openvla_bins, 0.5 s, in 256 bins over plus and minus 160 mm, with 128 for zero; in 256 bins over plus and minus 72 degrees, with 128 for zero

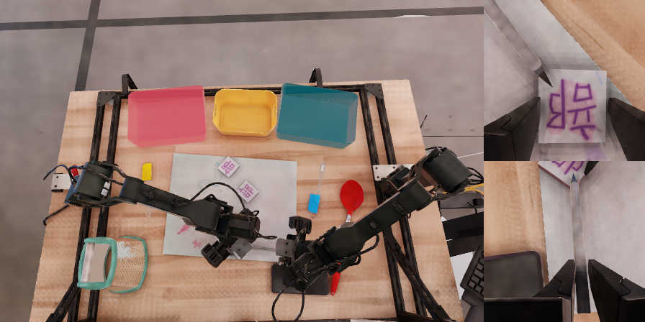R 115 252 873, -45 22 87, 15 -94 32, 8. L -11 249 920, 28 56 78, -71 67 -22, 49. Camera 972, -2 -33 -94

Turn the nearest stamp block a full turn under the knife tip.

128 128 128 128 128 128 0 128 128 127 128 128 128 223
